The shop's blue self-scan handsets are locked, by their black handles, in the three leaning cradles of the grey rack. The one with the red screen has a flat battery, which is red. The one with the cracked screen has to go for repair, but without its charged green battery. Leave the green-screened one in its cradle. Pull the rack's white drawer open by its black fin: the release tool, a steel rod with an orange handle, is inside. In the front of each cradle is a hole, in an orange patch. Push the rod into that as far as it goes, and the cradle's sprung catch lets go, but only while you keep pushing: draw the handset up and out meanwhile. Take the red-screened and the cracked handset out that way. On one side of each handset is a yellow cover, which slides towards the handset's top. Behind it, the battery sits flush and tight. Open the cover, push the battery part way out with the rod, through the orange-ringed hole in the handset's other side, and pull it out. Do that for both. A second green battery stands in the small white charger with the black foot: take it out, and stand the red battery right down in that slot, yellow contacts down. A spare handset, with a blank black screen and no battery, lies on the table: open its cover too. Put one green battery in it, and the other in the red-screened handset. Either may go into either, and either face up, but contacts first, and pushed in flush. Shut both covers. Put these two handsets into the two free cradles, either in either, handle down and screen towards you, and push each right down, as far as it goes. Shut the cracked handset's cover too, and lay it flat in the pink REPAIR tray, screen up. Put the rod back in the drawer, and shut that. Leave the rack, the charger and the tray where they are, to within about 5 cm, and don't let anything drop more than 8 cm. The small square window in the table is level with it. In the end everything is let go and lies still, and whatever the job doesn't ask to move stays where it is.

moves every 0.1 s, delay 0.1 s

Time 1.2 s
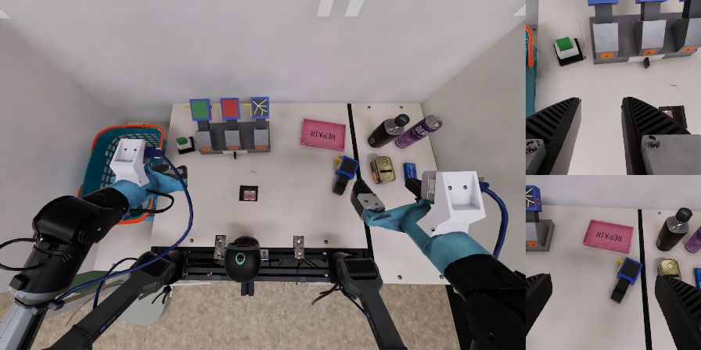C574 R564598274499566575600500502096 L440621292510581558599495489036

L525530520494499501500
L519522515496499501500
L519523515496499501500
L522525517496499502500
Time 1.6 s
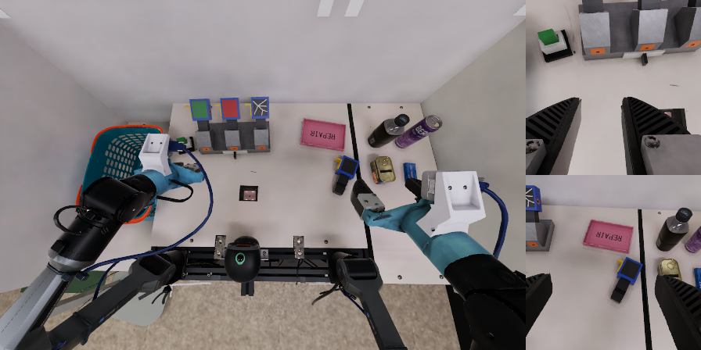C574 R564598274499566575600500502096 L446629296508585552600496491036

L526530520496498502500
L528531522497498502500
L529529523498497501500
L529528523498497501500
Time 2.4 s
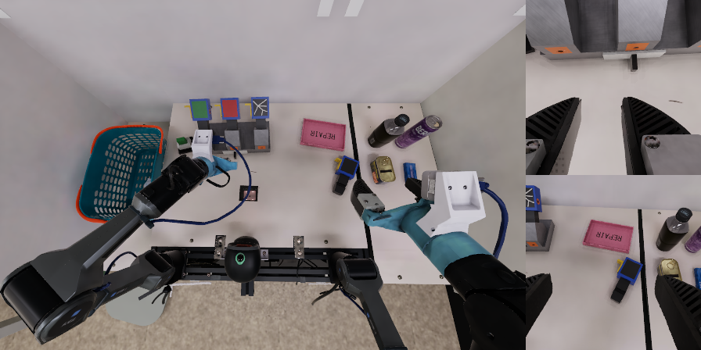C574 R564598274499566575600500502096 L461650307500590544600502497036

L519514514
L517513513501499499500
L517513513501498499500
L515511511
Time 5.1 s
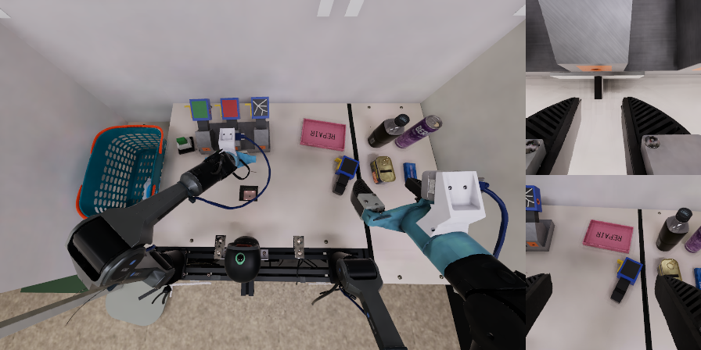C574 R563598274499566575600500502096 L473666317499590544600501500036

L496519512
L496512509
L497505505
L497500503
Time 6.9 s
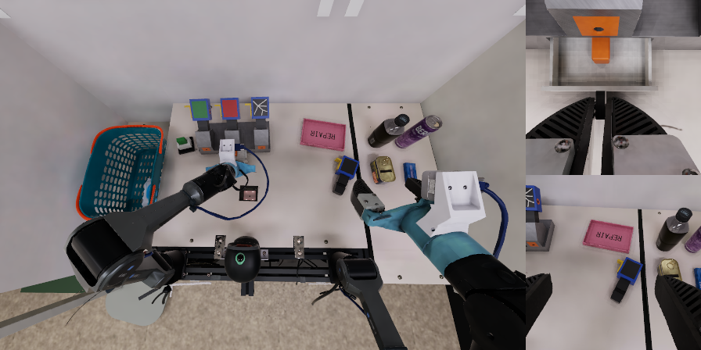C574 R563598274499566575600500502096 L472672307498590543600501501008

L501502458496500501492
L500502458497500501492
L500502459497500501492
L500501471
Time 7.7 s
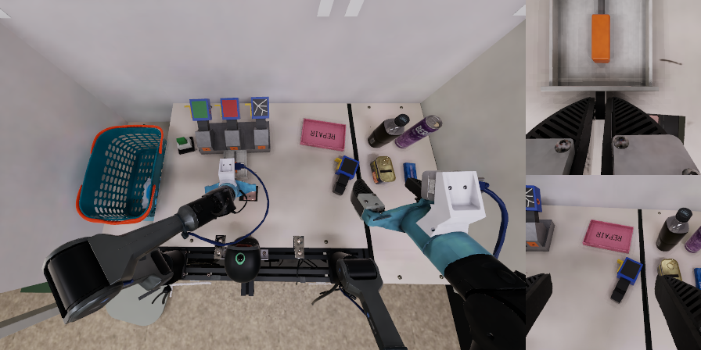C574 R563598274499566575600500502096 L472672293498591541600502501008

L499501493
L499501494498500500527
L499501495498500500527
L499500497499500500521
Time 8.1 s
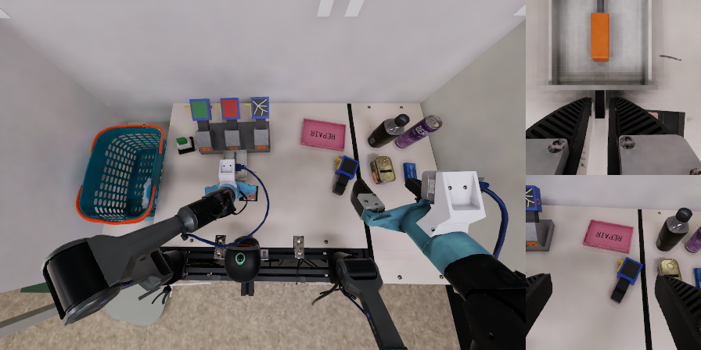C574 R563598274499566575600500502096 L472672292498591540600501501022

L498500500
L498500501
L498500501
L499499501
L499488499
L499476497
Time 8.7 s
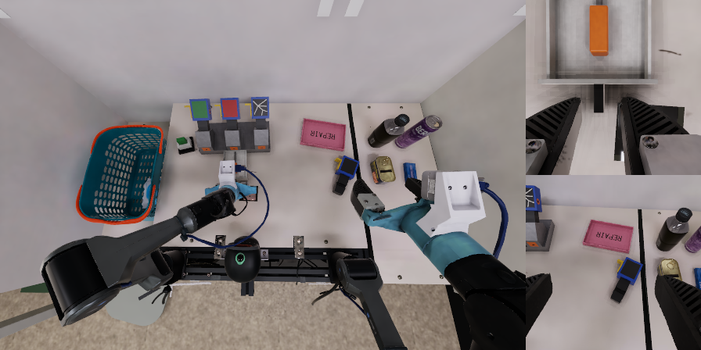C574 R563598274499566575600500502096 L472672291499592540600501501034

L500467496
L503463495
L504474496
L503487498
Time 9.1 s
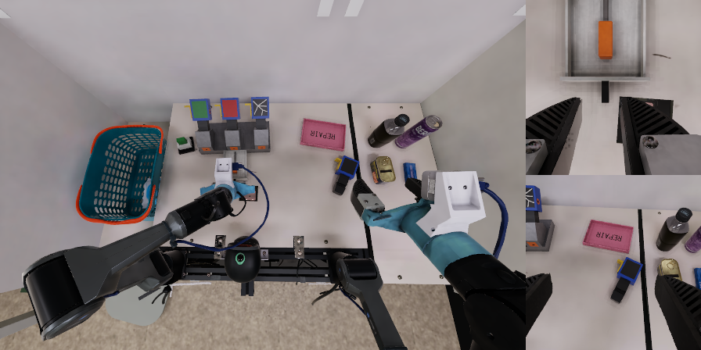C574 R563598274499566575600500502096 L471661289497592540600502501034

L503495499
L504497500
L504497501
L505497501
L504497501
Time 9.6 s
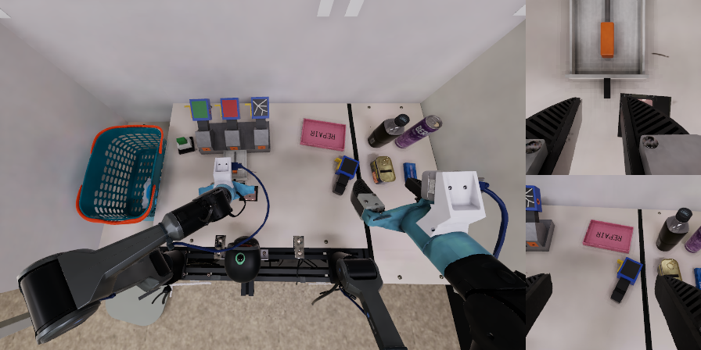C574 R563598274499566575600500502096 L471660289497592540600502501034

L502499501
hold
hold
hold
R488508504496497501460 L499493513500500497540
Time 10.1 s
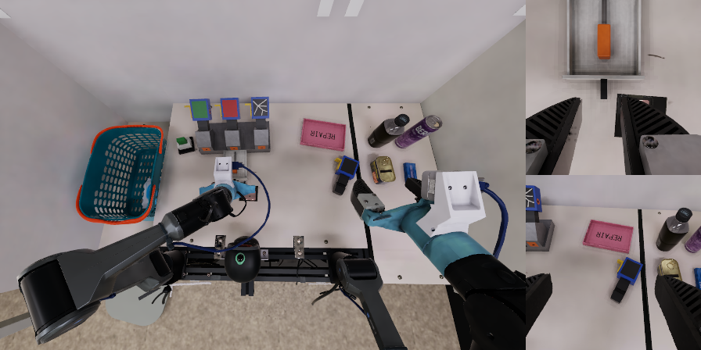C574 R563598274499566575600500502096 L472660289498592540600501501034

R476516507493493502460 L498487527500500493540
R471523509491492502460 L497482536500500490532
R470527511489492501471 L498480540501500489513
R468528512489492501483 L500479540502501489500
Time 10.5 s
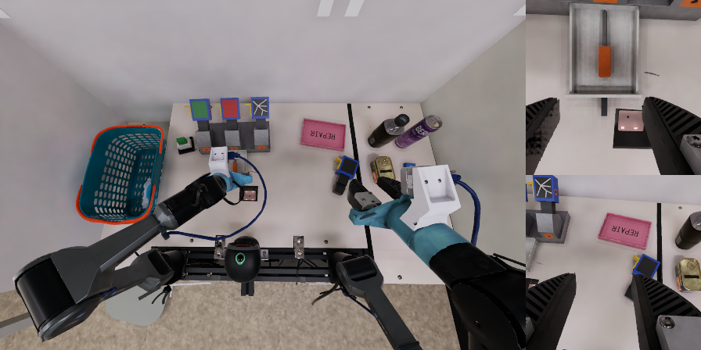C574 R555602276489571570599504511046 L471656297504592539600495502077

R469526513489492501494 L500481538502501489500
R468525513490494499500 L500483539503503490500
R466525513490495498500 L499483540505504491500
R467524512491496499500 L500483539506505492500
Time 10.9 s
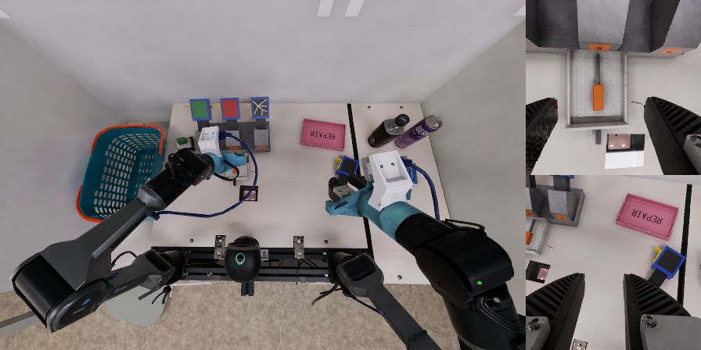C574 R545611279483579559598507519035 L471649309516590540598483500079

R469524513492497497500 L500482541507505492500
R468523514492497497500 L499481542508505492500
R468522513492498497500 L498481541509505493500
R468521514494499497500 L498481541510505494500
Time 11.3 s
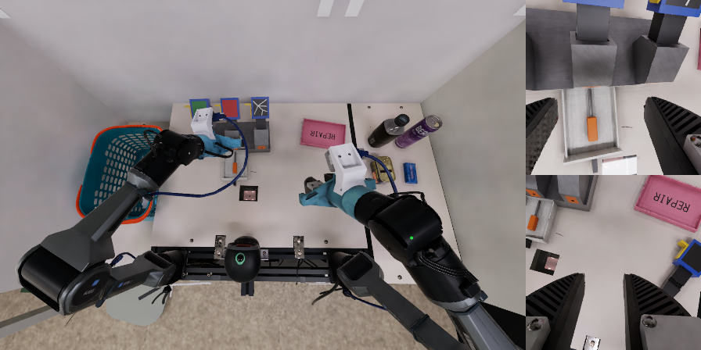C574 R534620282483586548597507522035 L471643321526586544596474493079

R467521514495500496500 L498480542511506494500
R468520514496500496500 L498481541512506495500
R468521514496501496500 L497486543511506496500
R467522515496502496500 L497490545511506496500
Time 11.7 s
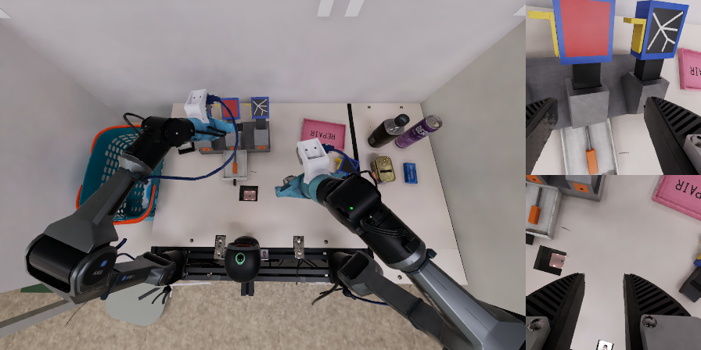C574 R523628286486591540597505522035 L471636333536578551593469483079

R468520514497502496500 L496494543510505496500
R467521514498502496500 L496497530507503498500
R466522514499503497500 L497499517504500499500
R468521514500503497500 L497500509
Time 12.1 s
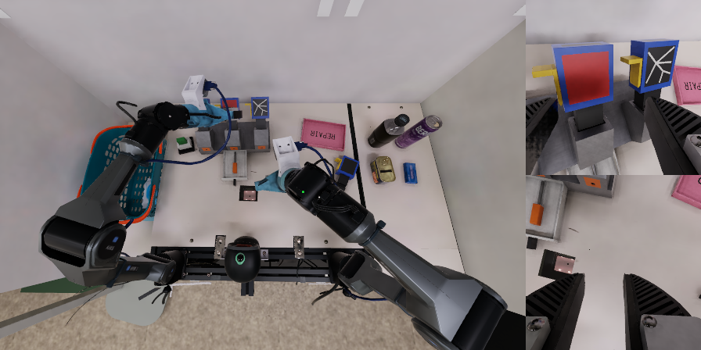C574 R510637290492593535598501520035 L471634344542573555591467474079

R468521514500503498500 L497500506
R467521514501504498500 L497500506
R468520514501504498500 L497501506
R467521514502504499500 L498501505
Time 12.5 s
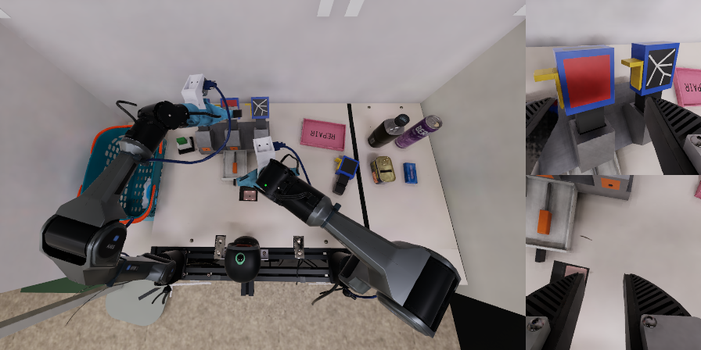C574 R501644293495594534599499517035 L471634345542572555591467474079

R466522514502504499500 L499501503
R468521514502504499500
R467521514503505500500
R467521514503505501500
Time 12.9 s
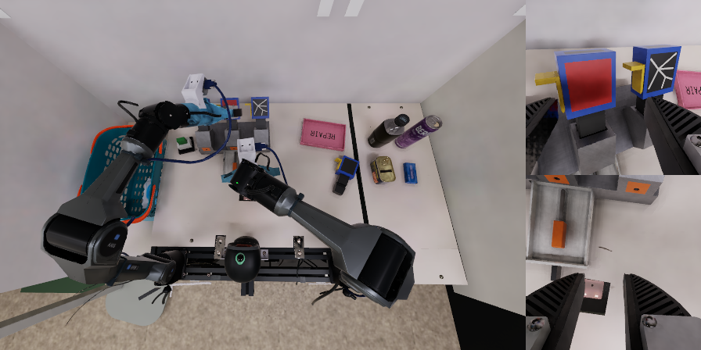C574 R489652297498594534599498511035 L471634345542572556591467474079

R469519513504505501500
R479513510503503501500
R483511509503503501500
R484509508503502501500
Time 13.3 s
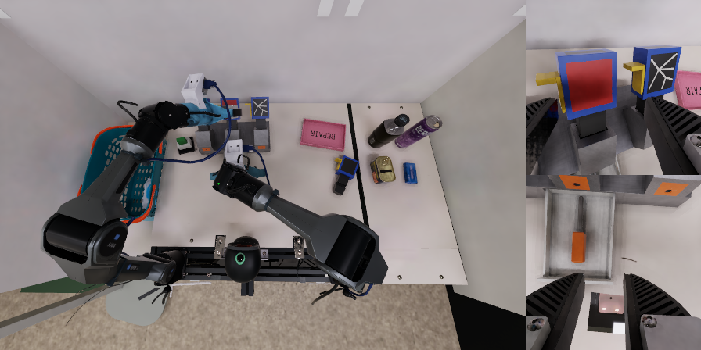C574 R481658300499593536600499506035 L471634346542572556591467474079

R485508508503502501500
R486508507503502500500
R488506506
R491505506
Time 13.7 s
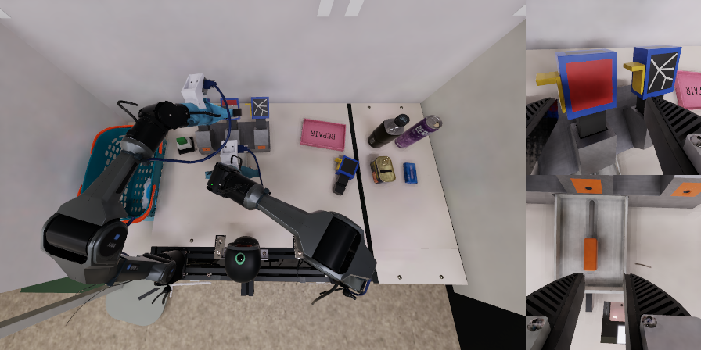C574 R477661302498593538600500504035 L471634346542572556591467474079

R493505506502501500500
R494505505
R493505505
R493503505
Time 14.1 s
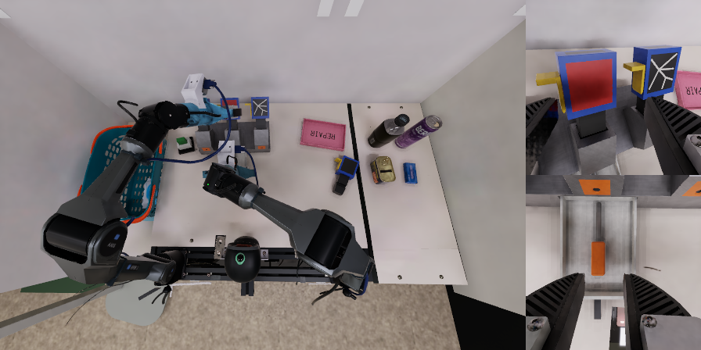C574 R474663303499592539600501502035 L471634346542572556591467474079

R496501504
R498500503
R500500503
R500500502
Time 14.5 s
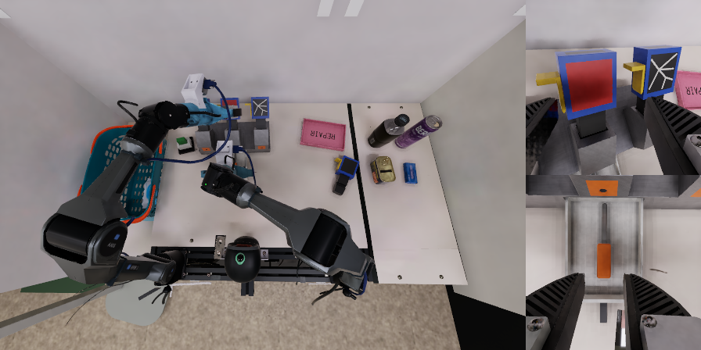C574 R473663303498592539600501502035 L471634346542572556591467474079

R500500502
R500500502
R500500502
hold
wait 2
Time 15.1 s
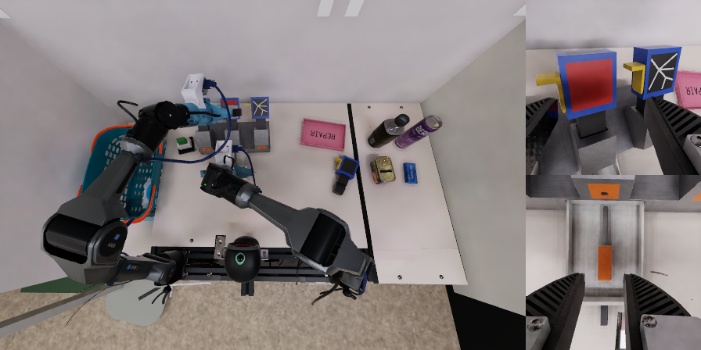C574 R473663304499592540600500503035 L471634346542572556591467474079

hold
R501509502496501500500 L500506504
R502518505493501499500 L500512509
R501524505490500499500 L499515512
R502527507488500499500 L499516513
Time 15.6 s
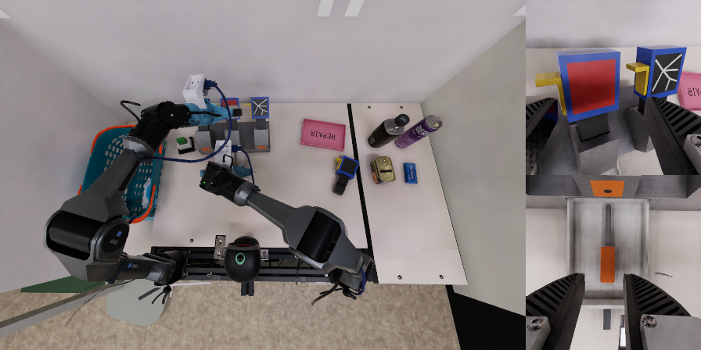C574 R472666304499593537600500503035 L471637347541572556591467475079

R502518504491500500500 L500508510
R502509501495500500500 L500501507
R502502500 L499494510
L498489515
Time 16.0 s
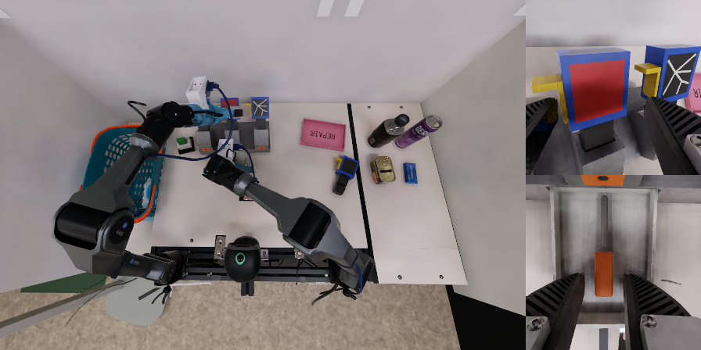C574 R472672306500596530600499502035 L471641349542572555591466475079

R501500500499500501465 L497485519
R501500500499500501465 L497485519
R501500500499500501480 L496485519
R500500500499500501486 L497485518
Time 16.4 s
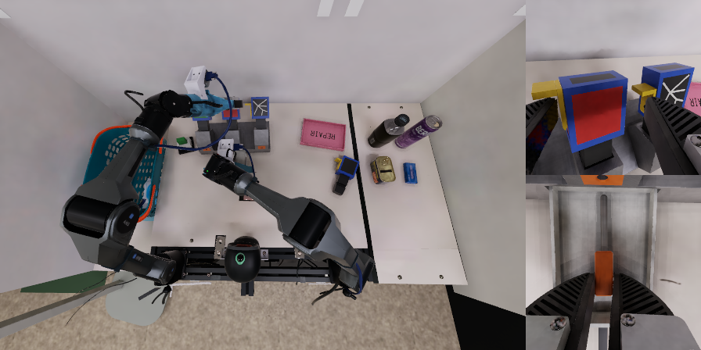C574 R472672306500596529600500503015 L471636356543571556590465475079

R500486496506501501486 L497490512
R499471491513501501486 L497495507
R499471492513501501490 L497498503
R495478495505497507490 L497499502
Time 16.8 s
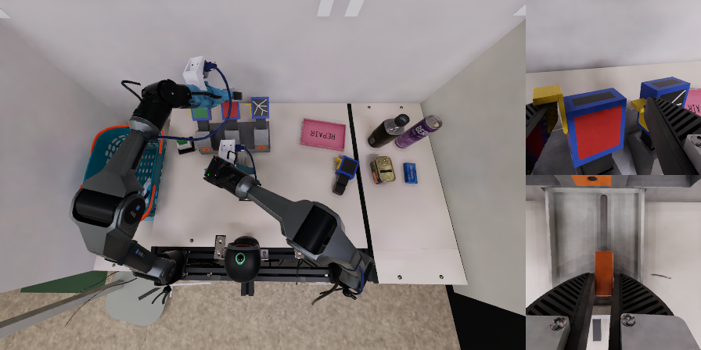C574 R474667304501593536600499501015 L471634359542571556591465476079

R496488499496495512490 L497499502
R498495501491494514490 L497499502
R499496500489494516490 L497499502
R497495498489494517490 L499490491
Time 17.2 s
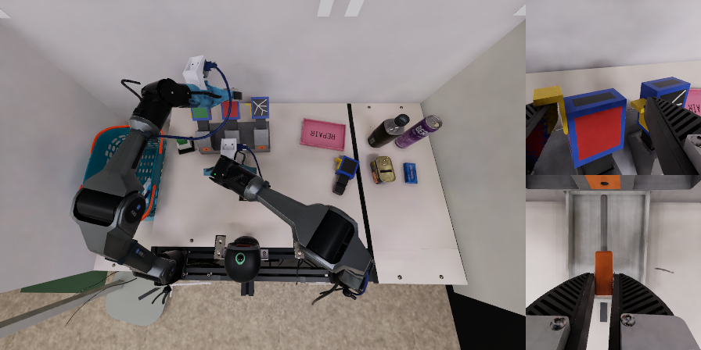C574 R473665303488595530599511505015 L471633359542572555591466475079

R495494497489494518490 L501481479
R494493498491495519490 L501482480
R495493498492495520490 L503485484
R495492498494497521490 L507501483497497503488
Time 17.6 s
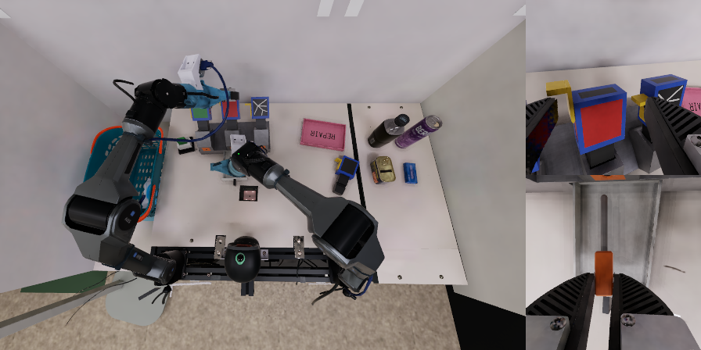C574 R473664302466593515594533507015 L469629356540571557592468476079

R495492499496498522490 L508514478495493508488
R495492500498501522490 L509522473494490512493
R496492500500502522490 L507523474495489513500
R496494500502505520490 L506520476498489513500
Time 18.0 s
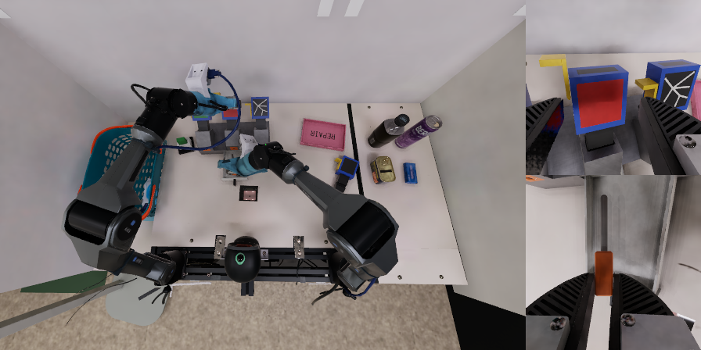C574 R472664301447584510585552505015 L470635350528578556596477485068

R497496501504506518490 L504517478500490512500
R498497502504506514490 L504512482501492510500
R498497502505505509490 L504508486502494508500
R498496502504504506490 L504506487502495506500
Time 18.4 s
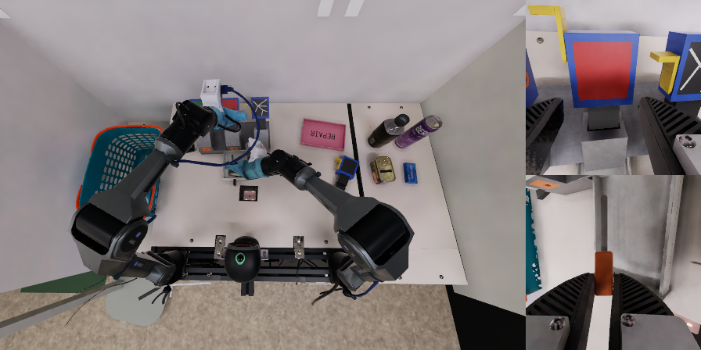C574 R472664300433573515574567501015 L471642344510582557600491495068

R498496502504503503490 L503506487501496505500
R498496500503502502490 L503506488501497504500
R498497499503501502490 L502505488501498504500
R498498498503501502490 L502505488500498504500
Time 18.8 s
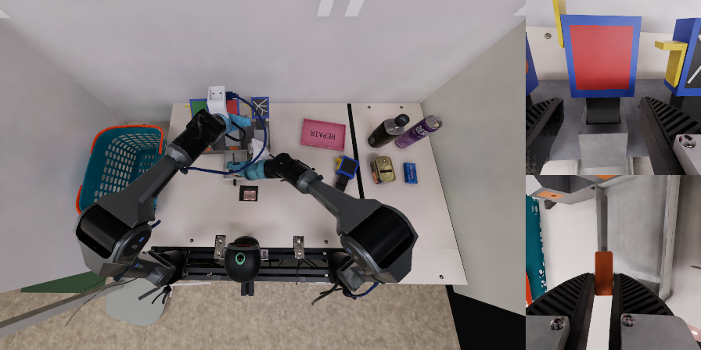C574 R472664301431570520572570500015 L471645342501581559600498500068

R498498497503501502490 L502504489500498504500
R498499497504503503490 L502501491500498503500
R499500497505504504490 L501501492
R499500498504503503490 L501502492
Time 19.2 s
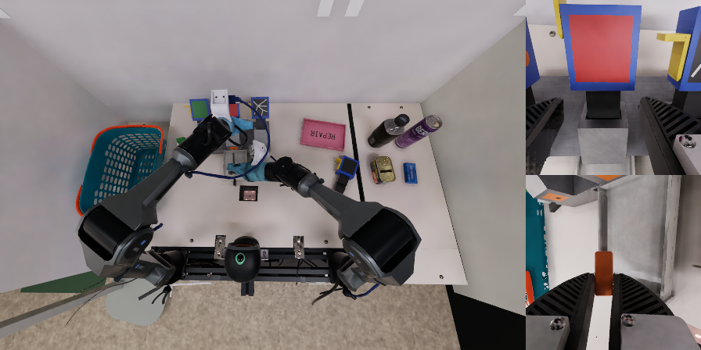C574 R472663301430568524570572501015 L471645341498580560600501502068

R499500499502502502490 L501502493
L502502493
L502502493
L501501494
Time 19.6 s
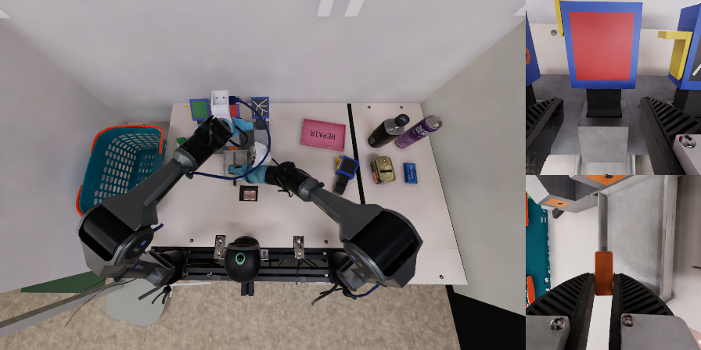C574 R472664301430566528569573501015 L471645340497580560600502502068

L500499496
L500498499
L500497500
hold
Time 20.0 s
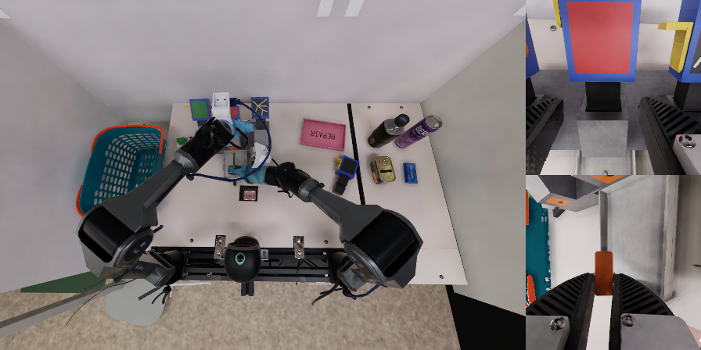C574 R472663301430565528568573501015 L471646339497581559600502502068

hold
hold
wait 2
R501504507500499500490 L500504506494501499500
R501507513499498500490 L499507511488501499500
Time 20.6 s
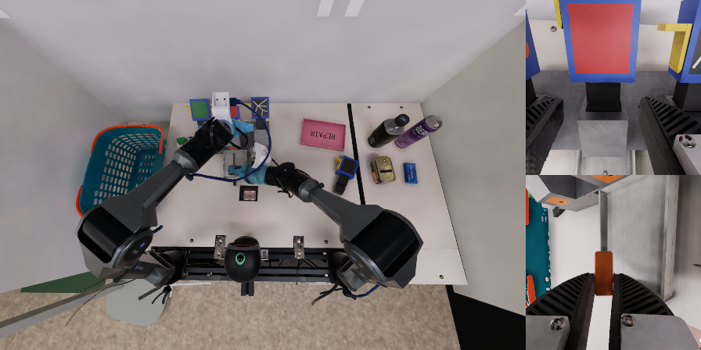C574 R472663301430566528569573501015 L472645339497581559600502502068

R499507512 L499507511488501500500
R500506509 L497514508491500500500
R500504505 L498517506496500500500
R500503503 L499516507
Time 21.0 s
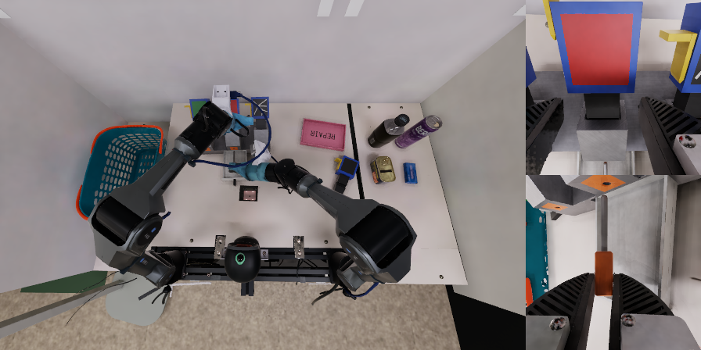C574 R472665303430566527568573502015 L472647342497586551600503501068

R499502503 L500512507
R500502504 L500512507
R500502505 L499513507
R500501505 L500514508
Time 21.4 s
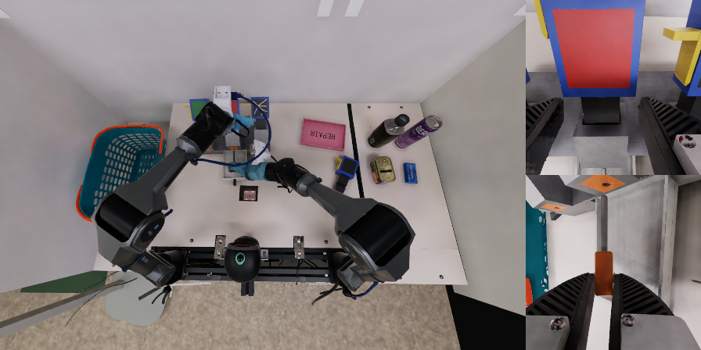C574 R472665304429566527568573502015 L472648343498586551600502501068

R500501504500500500490 L499515508
R499501503 L499512507
L499509505
L499507504
